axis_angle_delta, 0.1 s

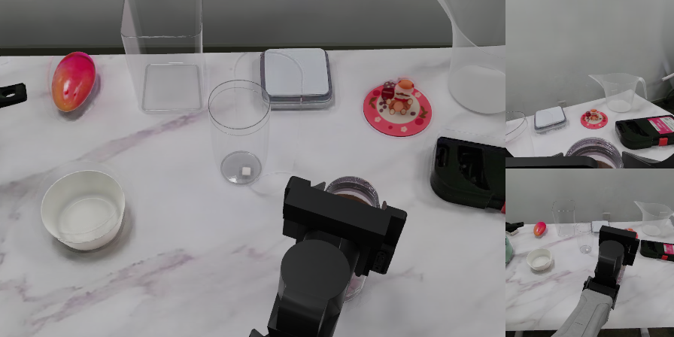R 267 -233 190, 76 -65 -2, -65 -76 -1, 66. Camera -71 8 813, 55 -20 -81, -34 -94 0

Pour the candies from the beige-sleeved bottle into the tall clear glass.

position: 0.1 0.1 1.8; rotation: -0.65 0.30 -0.70 0.4; gripper: 2.5
